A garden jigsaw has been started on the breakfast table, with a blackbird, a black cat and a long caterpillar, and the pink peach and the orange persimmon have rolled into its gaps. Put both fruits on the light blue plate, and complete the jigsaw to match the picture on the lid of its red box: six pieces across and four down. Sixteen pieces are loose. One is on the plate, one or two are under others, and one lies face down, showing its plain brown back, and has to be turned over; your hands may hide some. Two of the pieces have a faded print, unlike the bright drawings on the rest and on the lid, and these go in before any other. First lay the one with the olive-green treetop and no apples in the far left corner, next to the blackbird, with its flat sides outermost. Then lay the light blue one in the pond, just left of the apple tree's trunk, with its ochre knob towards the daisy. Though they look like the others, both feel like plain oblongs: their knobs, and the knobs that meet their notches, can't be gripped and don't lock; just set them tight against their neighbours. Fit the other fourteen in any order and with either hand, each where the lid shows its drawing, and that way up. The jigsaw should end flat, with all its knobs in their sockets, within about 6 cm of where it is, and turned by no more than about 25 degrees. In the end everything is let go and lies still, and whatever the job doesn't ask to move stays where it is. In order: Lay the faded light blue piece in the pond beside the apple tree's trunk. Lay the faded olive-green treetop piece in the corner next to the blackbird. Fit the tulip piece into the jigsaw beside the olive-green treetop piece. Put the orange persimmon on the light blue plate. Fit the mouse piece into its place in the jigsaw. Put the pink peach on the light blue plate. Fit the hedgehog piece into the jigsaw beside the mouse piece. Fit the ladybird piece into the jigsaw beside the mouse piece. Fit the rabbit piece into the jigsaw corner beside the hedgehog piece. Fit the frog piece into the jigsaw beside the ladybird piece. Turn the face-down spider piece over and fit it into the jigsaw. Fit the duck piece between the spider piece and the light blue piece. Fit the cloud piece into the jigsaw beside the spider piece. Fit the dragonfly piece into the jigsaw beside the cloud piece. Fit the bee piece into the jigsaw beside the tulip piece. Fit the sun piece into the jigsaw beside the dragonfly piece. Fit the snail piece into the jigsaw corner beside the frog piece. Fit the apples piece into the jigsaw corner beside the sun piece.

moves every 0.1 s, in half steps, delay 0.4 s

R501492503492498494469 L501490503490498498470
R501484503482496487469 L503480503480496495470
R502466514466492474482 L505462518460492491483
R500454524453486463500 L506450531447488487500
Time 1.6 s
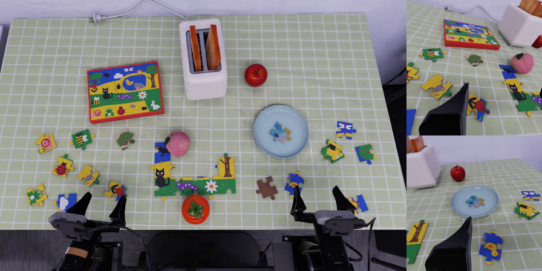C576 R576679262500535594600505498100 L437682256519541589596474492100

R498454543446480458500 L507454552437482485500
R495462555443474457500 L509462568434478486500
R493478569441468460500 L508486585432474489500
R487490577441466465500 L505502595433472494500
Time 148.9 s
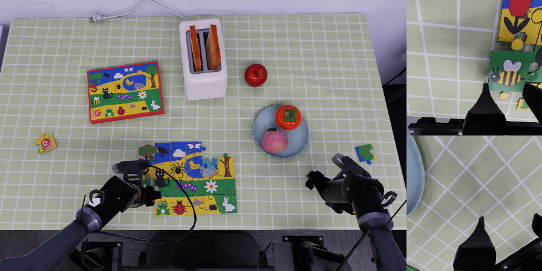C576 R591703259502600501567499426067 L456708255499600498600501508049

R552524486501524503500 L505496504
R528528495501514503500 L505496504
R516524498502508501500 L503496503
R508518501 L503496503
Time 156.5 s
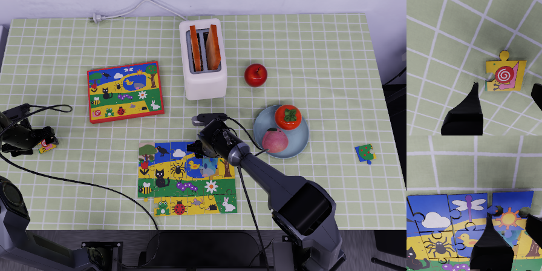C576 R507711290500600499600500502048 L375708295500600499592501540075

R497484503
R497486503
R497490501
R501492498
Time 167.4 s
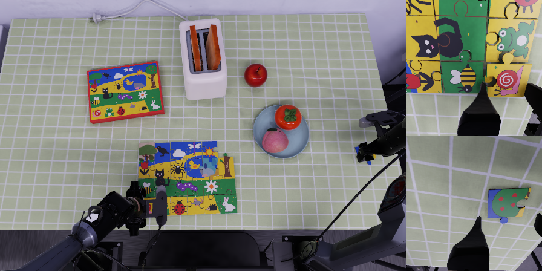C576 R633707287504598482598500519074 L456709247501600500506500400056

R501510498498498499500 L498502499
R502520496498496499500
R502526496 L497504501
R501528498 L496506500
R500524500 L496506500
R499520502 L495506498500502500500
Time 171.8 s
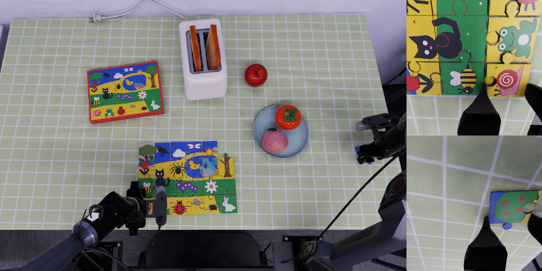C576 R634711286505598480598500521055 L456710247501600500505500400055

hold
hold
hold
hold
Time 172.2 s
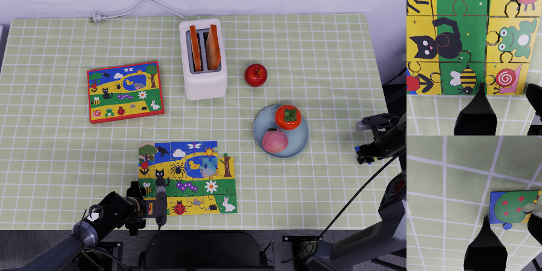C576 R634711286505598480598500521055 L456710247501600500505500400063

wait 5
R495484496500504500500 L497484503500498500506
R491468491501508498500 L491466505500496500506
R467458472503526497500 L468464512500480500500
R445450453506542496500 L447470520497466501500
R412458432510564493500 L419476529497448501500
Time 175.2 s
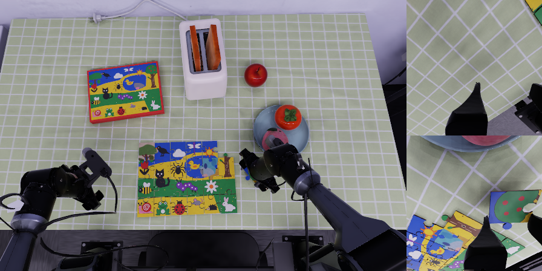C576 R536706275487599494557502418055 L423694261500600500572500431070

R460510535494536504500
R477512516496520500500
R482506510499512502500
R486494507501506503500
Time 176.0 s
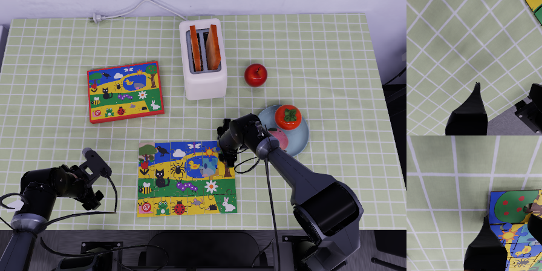C576 R518711294482598497504498400055 L423694261500600500572499431070

R489484506
R491486505
R494488504
R497490501
R497492501
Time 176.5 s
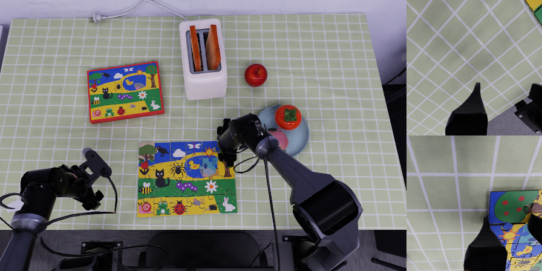C576 R517711295482598498503498400055 L423694261500600500572500431070

R499494502
hold
hold
hold
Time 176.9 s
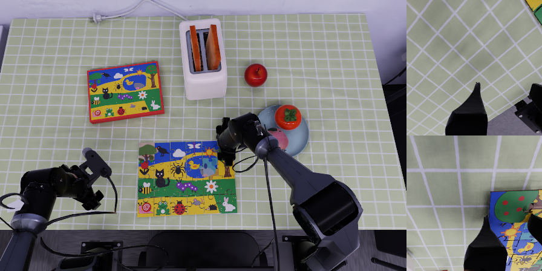C576 R516710295481598499502499400055 L423694261500600500572500431070

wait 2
R499502497
R499504497
R499506497500498500500
R498506495
R499508493
R501508494
R501508494
R501510494
R502510495
R502510495
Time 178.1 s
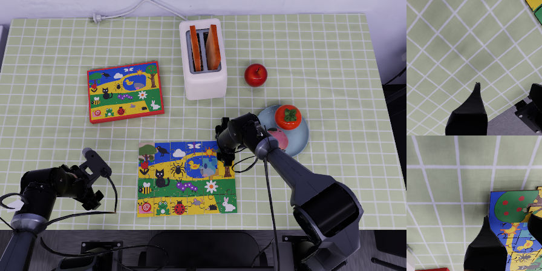C576 R516709295480598499503499400055 L423694261500600500572500431070

R502508496
R504508495
R502506496
R502506496
R501504498
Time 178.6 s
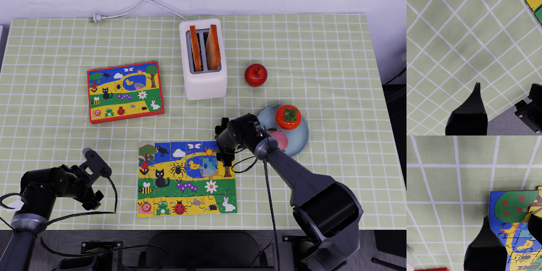C576 R516709295480598499503500400055 L423694261500600500572500431070

hold
hold
hold
R502502501
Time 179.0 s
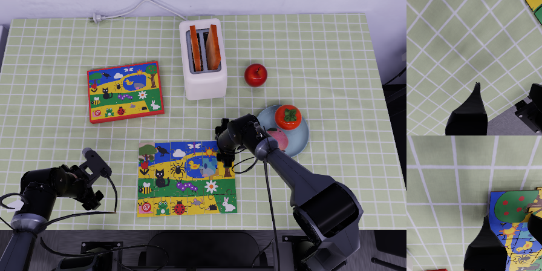C576 R516710295481598499503499400055 L423694261500600500572500431070

R501504503
R501504503
R501502503
hold
R500500504502498501500
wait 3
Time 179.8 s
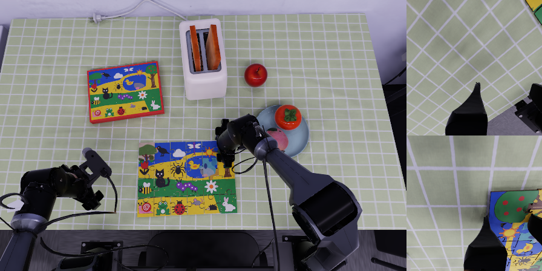C576 R516711294481598498503499400055 L423694261500600500572500431070

hold
hold
hold
R500500500500500500514
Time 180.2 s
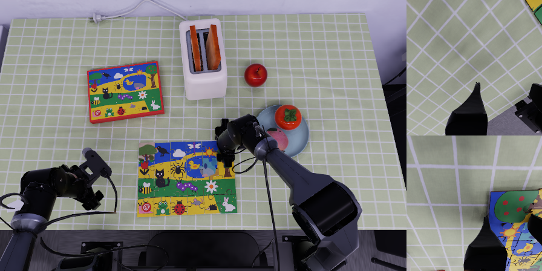C576 R516711295481598499504499400055 L423694261500600500572500431070

R500500500500500500509
hold
hold
hold
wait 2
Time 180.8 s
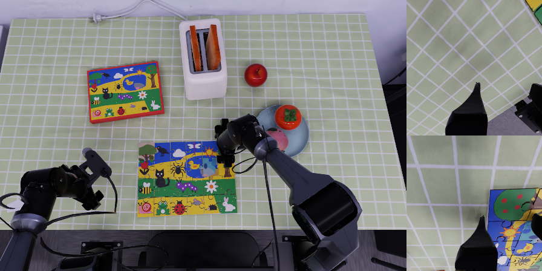C576 R516711295481598499504499400065 L423694261500600500572500431070

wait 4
R504484495500496500506
R509466491501494498506
R531464466503482497500
R552464443505470494500
R588480413508456488500
R613490402508446486500
R635486405510448487500
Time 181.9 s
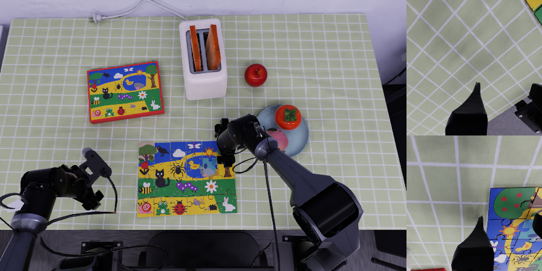C576 R516709294480598499506501400069 L423694261500600500572500431070

R643478418510452487500
R651470434508464486500
R657466444507474485500
R665464456503490484500
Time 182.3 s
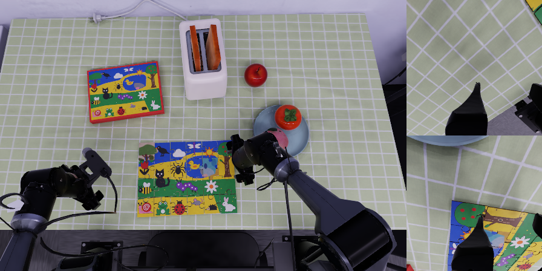C576 R529706279486599497529501404069 L423694261500600500572500431070

R671466461498500484500
R650470474496508485500
R627474481497510488500
R589482488498506490500
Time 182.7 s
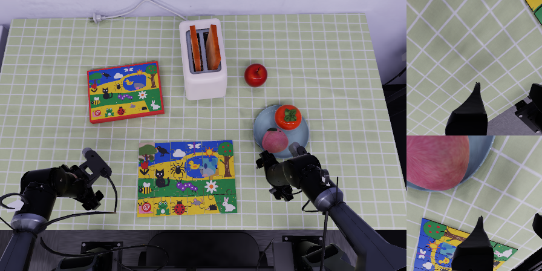C576 R553701270491600501545505411069 L423694261500600500572500431070

R562484493497504492500
R535488496
R519490497
R510492498
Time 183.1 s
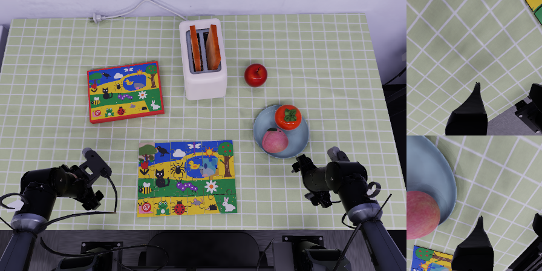C576 R576697266498600501541502409069 L423694261500600500572500431070

R507492499
R507492499
R508494497
R505496498
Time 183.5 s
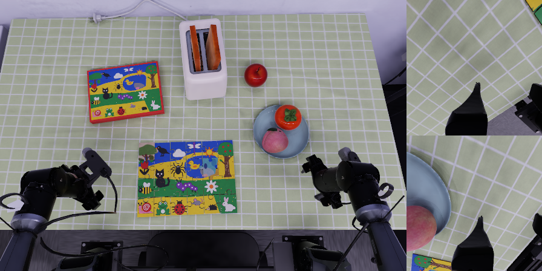C576 R581696266499600500540500408069 L423694261500600500572500431070

R503496499
hold
hold
hold
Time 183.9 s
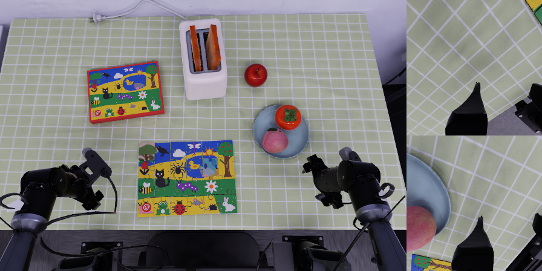C576 R582695266500600500540500408069 L423694261500600500572500431070

hold
hold
hold
hold
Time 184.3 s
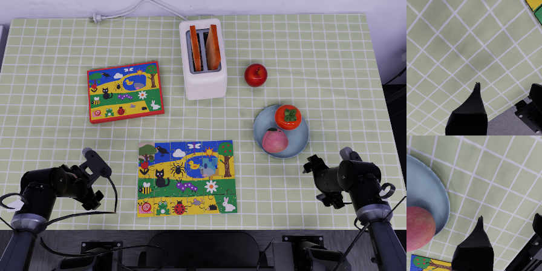C576 R582695266500600499540499408069 L423694261500600500572500431070

hold
hold
hold
hold
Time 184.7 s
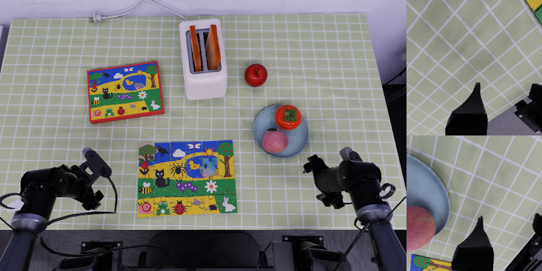C576 R582695266500600499540499408069 L423694261500600500572500431070

hold
hold
hold
hold
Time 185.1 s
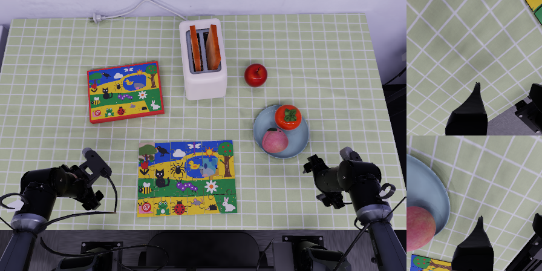C576 R582695266500600499540499408069 L423694261500600500572500431070

done
